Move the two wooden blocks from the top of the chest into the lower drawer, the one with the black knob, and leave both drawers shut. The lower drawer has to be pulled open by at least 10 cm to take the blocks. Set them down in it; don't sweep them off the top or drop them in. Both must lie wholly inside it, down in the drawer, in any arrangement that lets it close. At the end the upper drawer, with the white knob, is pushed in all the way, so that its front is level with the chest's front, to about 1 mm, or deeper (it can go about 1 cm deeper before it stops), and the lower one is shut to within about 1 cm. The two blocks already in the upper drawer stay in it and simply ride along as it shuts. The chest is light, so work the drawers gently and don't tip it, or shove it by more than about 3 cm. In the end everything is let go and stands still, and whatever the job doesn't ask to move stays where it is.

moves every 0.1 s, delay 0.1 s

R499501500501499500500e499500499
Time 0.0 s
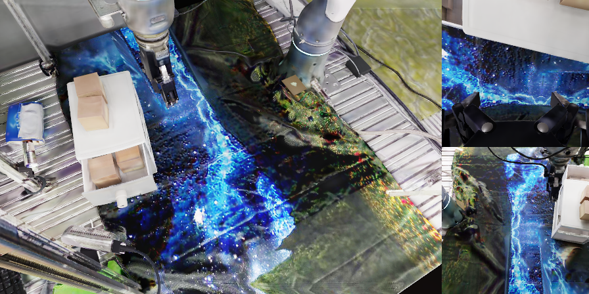C563 R465671371496600498551500414095e560530435

R497503498503496501500e495501496
R494506495507492503500e490501491
R492508490510488504500e485502485
R490510485512484505500e482504480
R486511482514482507500e479505475
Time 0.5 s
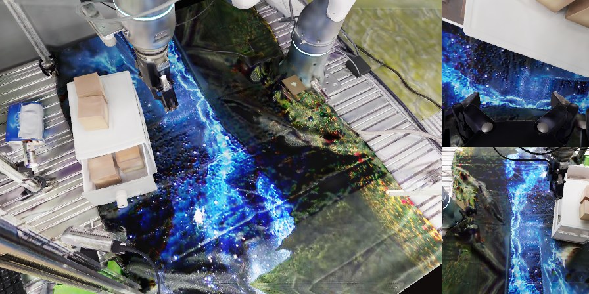C563 R461674369489599511564515425095e556531430

R485512475516480508500e478507471
R487512465516477509500e479508466
R489511456516475510500e481510463
R491511449516474511500e484511461
R495511445515474511500e486513460
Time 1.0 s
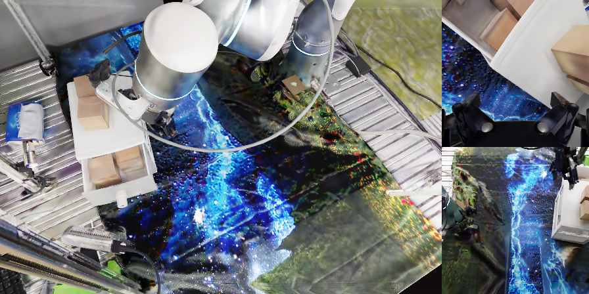C563 R453677351462588528581546465095e547534415

R500512442513475510500e490514460
R505511441512476510500e494514462
R509511442510478510500e497514464
R513511447509480508500e499513469
R513510456507483507500e500511474
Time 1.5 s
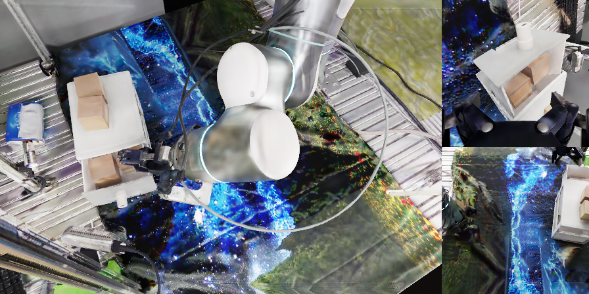C563 R456681321436573522576564511095e544540398

R510507467505488505500e501508481
R507505481503493503500e501505488
R501502492501497501500e500502495
hold
R498500501
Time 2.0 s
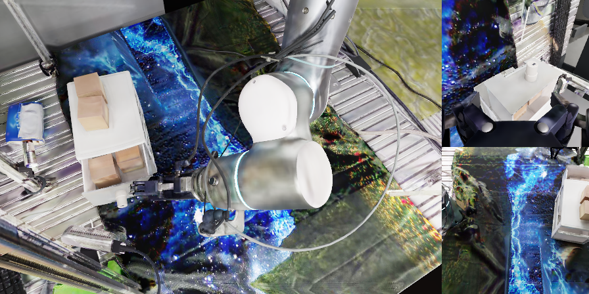C563 R459683312430569517571567523095e544543392

hold
hold
R494502499499500504460
R489505497497500508460
R489509499498500509460
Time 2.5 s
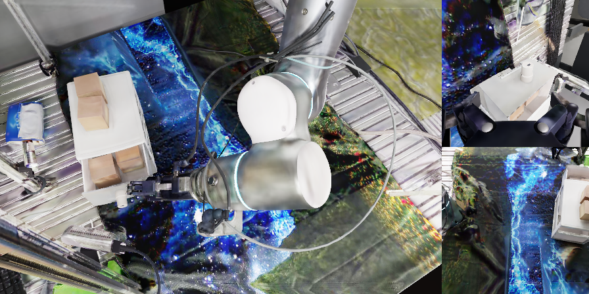C563 R457682310427566516568570520087e544543391

R489511502499500509467
R488509501499500509484
R487509501499500509491
R487508500499500508500
R487508499499500507500
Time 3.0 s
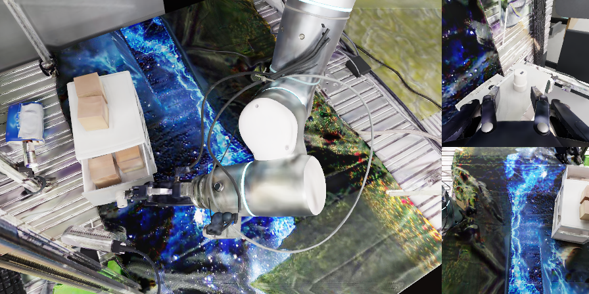C563 R450686309416553512555582516045e543548384

R486507498499500507500
R487507498499500506500
R487507498500500504500
R487506498
R486504500
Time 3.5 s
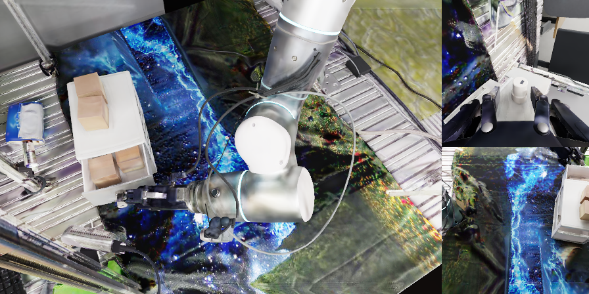C563 R444690308412546512548587516045e542552378

R486504502
R488503508
R491502512
R494501514
R495500516
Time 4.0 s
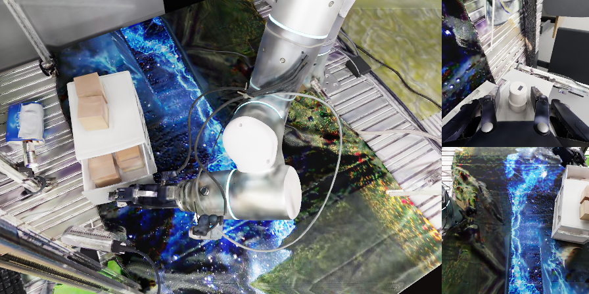C563 R439691310412546511547587515045e540553378

R495500518
R495500516
R495500516501502500500
R495500516501503500500
R495500517502504500500
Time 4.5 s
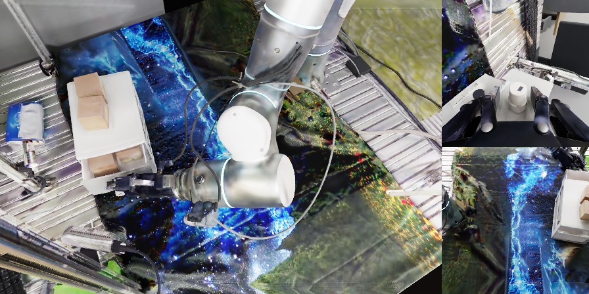C563 R437691318412546513548587515045e539551381

R495499518502504501500
R495499516502503501500
R496501516502503501500
R495501517502504501500
R495500517502504500500
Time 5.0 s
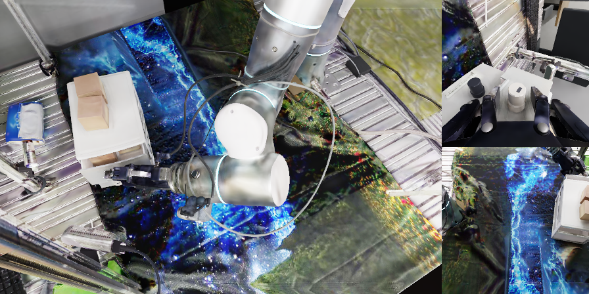C563 R435691325413544520548587515045e539551381

R495500516502503500500
R495500516502503501500
R495500518502504501500
R496500515502504501500
R497501510
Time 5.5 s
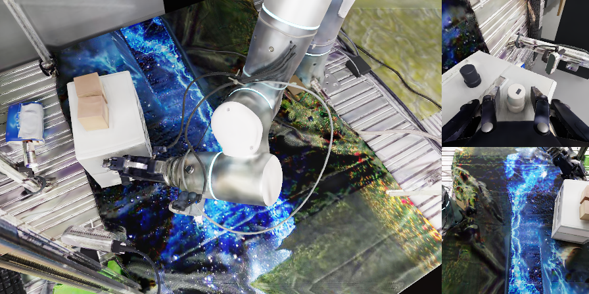C563 R432691333414543526548587514045e538552381

R498501507
R498500505
R498500506
R502499500
R505498495
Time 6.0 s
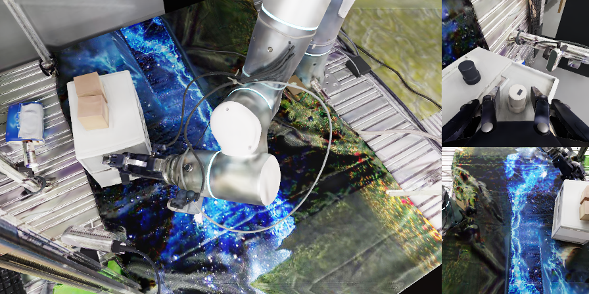C563 R432691334414543527548587515045e538552380

R508497489
R510498484
R511498483
R510498484
R509499485499498500500
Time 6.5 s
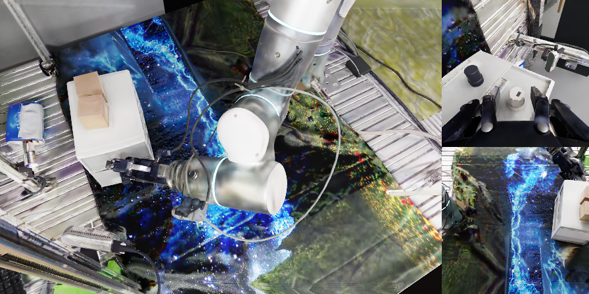C563 R436690329414543528548587515045e540553379

R510501485
R511504488499498499500
R512507489
R510511494499498499500
R509514496
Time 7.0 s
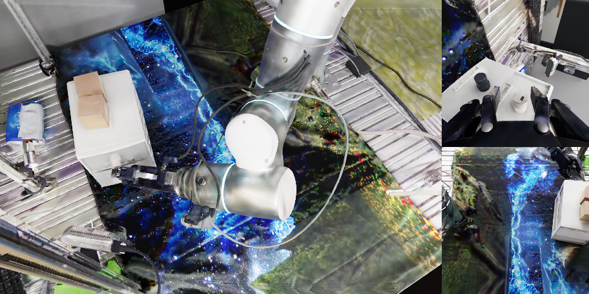C563 R439691324413544525548587514045e541553377

R508515500500498500500
R507516501
R507515502
R506513502500499499500
R505512501
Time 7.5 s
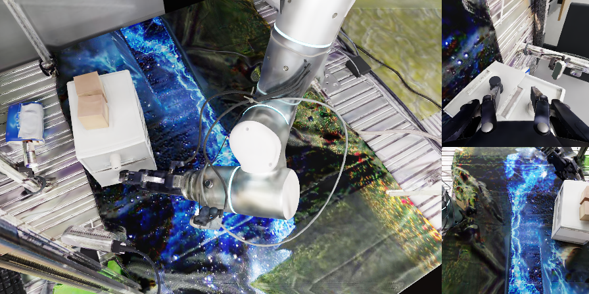C563 R443698324413544522548587514045e540555375

R504511502
R504510503500499500500
R504509502
R503508503
R502508502
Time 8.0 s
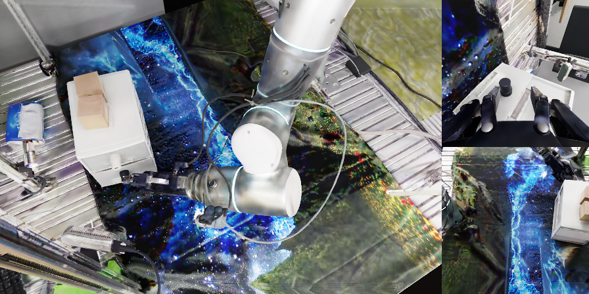C563 R444702325413544521548587514045e540557373

R502507501
R503506500
R503505500
R503504500500499500500
R502503500
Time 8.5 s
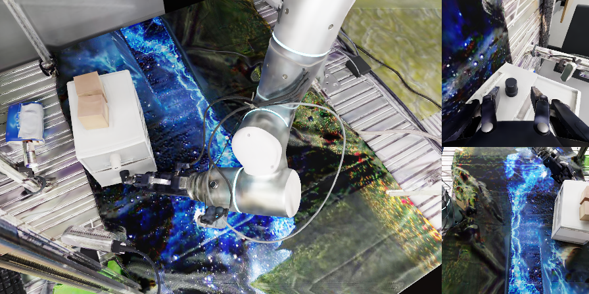C563 R445704325413544521548587514045e540558372

R501504501
R500503502
R500503502
R500503503
R500504503
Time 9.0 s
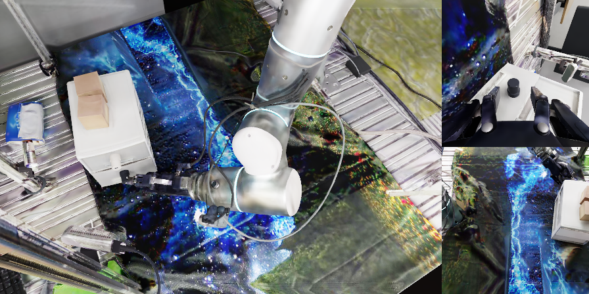C563 R445705325413544521547587515045e539558372

R500504504
R500504504
R500503504
R500503503
R500503503
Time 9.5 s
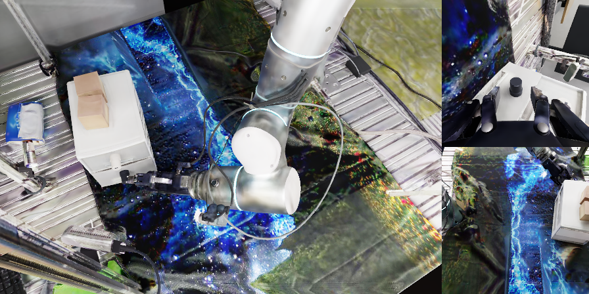C563 R445707327413544521547587515045e539559372

R499503503
R499502503
R500501502
hold
hold
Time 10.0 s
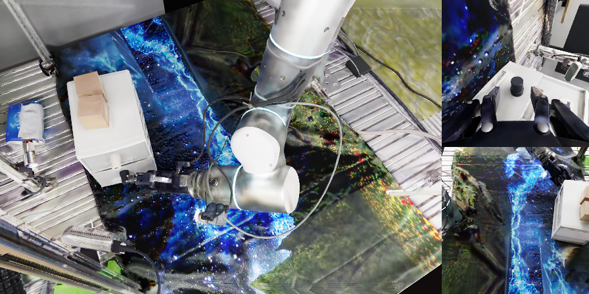C563 R445707328413544521548587515045e538559372

hold
R491505502e494502500
R474513507500499500500e485508499
R467515512e483510499
R477507512e490506500
R492501503
R501499496
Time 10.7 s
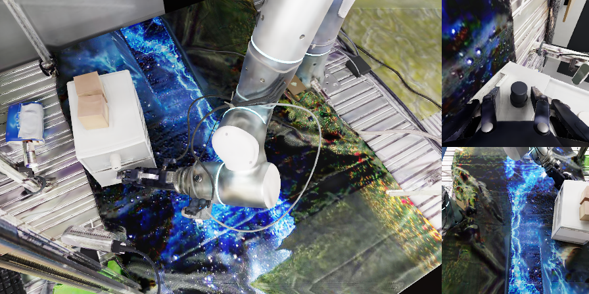C563 R436712331413544521547587515045e533562371

R501499496
R501499497
R501499497
R501500498
hold
hold
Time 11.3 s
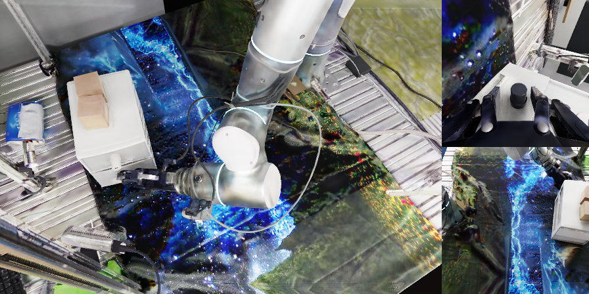C563 R436712331413544520547587515045e534562371

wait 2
R500500499500500500460
R500500499500500500460
R500500500500500500460
R501501500500500499472
R502502500500500499474
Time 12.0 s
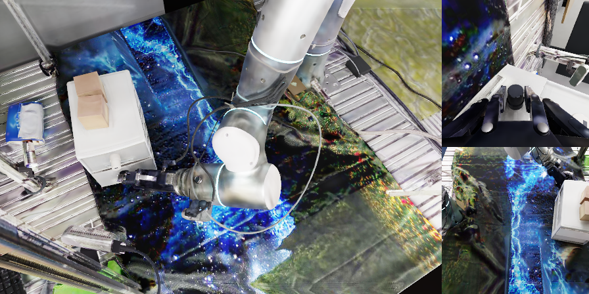C563 R436711330412544520547587515026e534562371

R503502498500500500474
R503502496500500500474
R503502495
R503502495
R503502496
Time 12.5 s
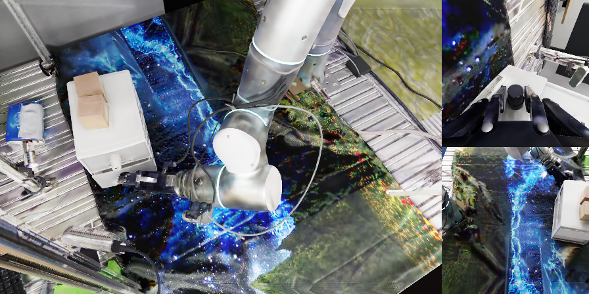C563 R436711328412544520547587515026e534562371

R503502497
R503502497
R503502497
R503502496
R503502496
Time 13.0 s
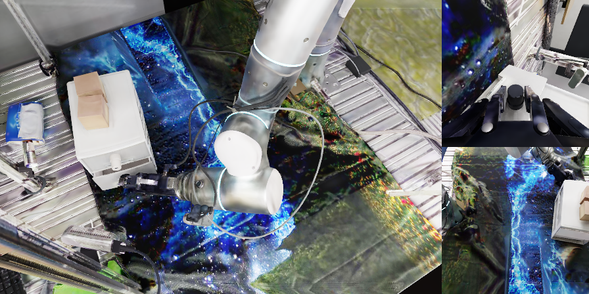C563 R437711327412544520547587515026e534563370

R503502496
R503502496
R503502497
R502502497
R502502497
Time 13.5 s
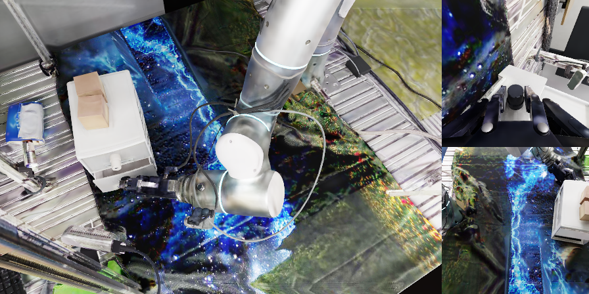C563 R437711325412544520547587515026e535563369

R502502498
R502501500
R501501501
R501502501
R501502501
hold
R501501501
R501501501
R501502501
R501502501
hold
R501501501
R501501501
R503501495
R505501489
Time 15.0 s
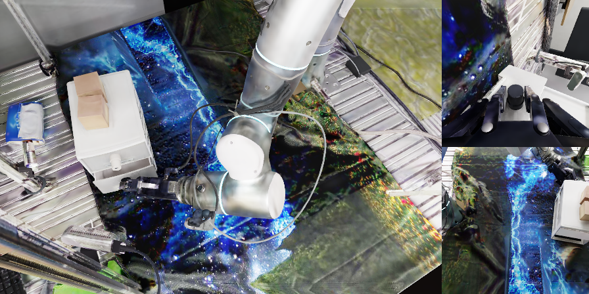C563 R437711324413544520547587515026e535563369

R506501484
R506501482
R506501483
R506500483
R505500483
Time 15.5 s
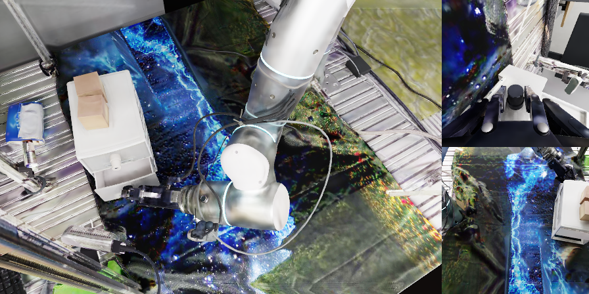C563 R440711317413544520547587515026e537566366

R505500484
R505500484
R505500484
R505500483
R505500483
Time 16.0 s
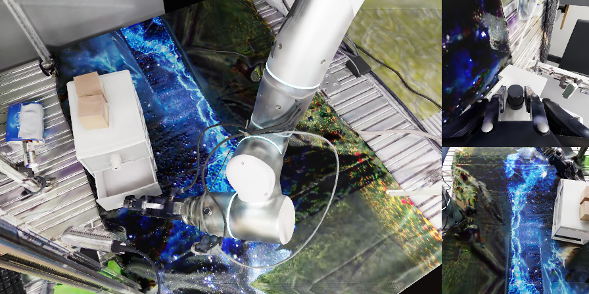C563 R442711310413544520547587515026e538568363

R505500483
R505500483
R505500484
R504500485
R503500490
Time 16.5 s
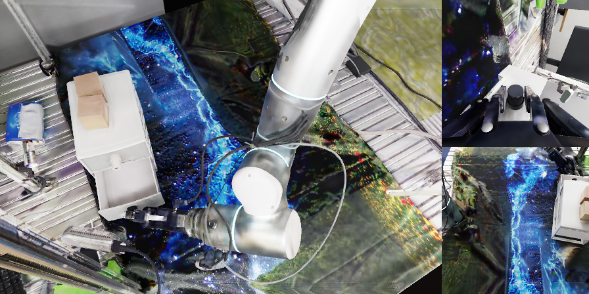C563 R444711303413544520547587515026e540570360

R502500490
R502500491
R503500490
R503500490
R503500491
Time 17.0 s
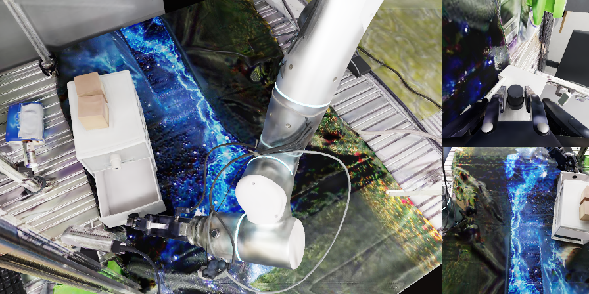C563 R446711300413544520547587515026e540572359

R502500492
R502500493
R502500494
R502500494
R501500495
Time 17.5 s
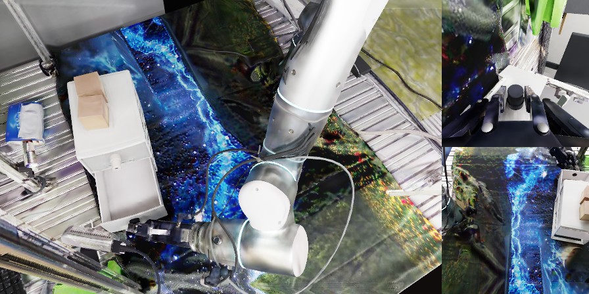C563 R447711296413544520547587515026e541574357

R501500495
R501500496
R501500497
R501500497
R501500497
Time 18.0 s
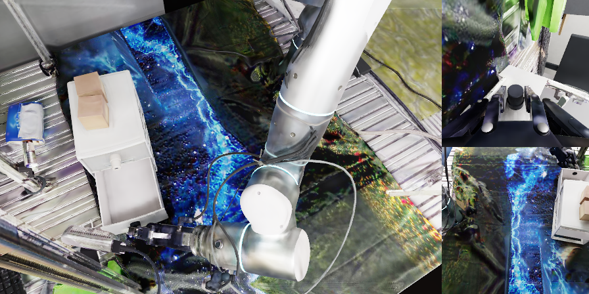C563 R447711294413544520547587515026e542574357

R501500496
R501500496
R501499497
R501499497
R501500497
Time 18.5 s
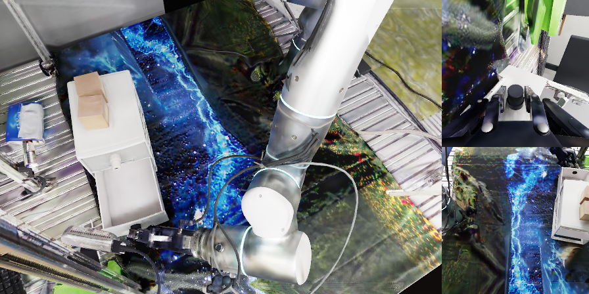C563 R448711293413544520548587515026e542575356

R501500496
R501500497
hold
hold
hold
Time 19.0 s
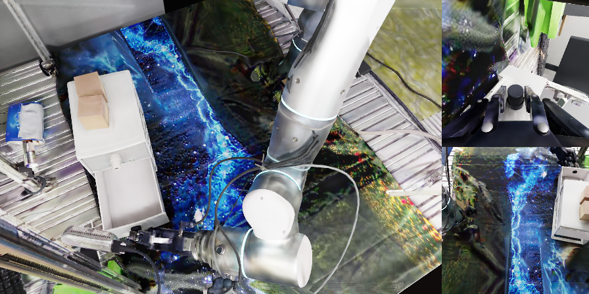C563 R448711292413544520547587515026e542576356

hold
R501499499500500500540
R501499499500500500540
R506497498500500500540
R510494498500500500540
R512492497499498498540
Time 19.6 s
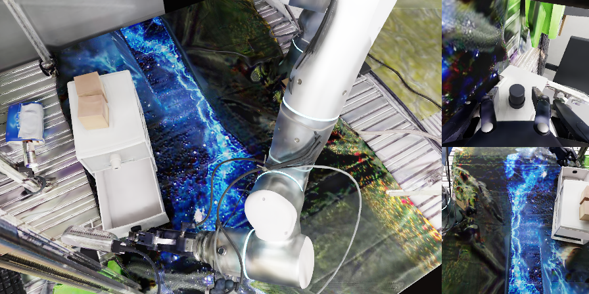C563 R450711291413544520548587515055e543575356

R512491497498496497533
R510489502498495496520
R509490506498495495507
R508490509498495494500
R508489510497495494500
